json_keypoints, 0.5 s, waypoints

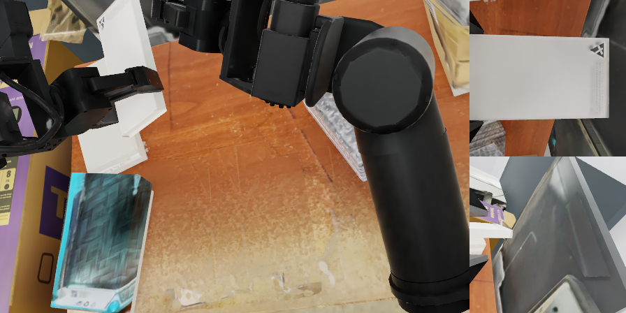R 510 -35 238, 67 64 -37, 22 -65 -73, 42. L 452 59 151, 36 -46 -81, 6 -86 51, 84. Camera 106 -225 739, 36 25 -90, -8 -95 -29
{"right": {"points": [429.2, -111.4, 282.8, 503.1, -14.6, 260.4, 516.5, -54.7, 215.6]}, "left": {"points": [409.4, 114.1, 249.0, 455.4, 14.7, 177.6, 449.1, 103.7, 124.9]}}

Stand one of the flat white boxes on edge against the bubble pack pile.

{"right": {"points": [429.1, -111.1, 283.0, 503.1, -14.5, 260.5, 516.3, -53.8, 216.4]}, "left": {"points": [398.5, 93.5, 250.6, 443.6, -14.1, 198.0, 446.6, 53.0, 139.1]}}
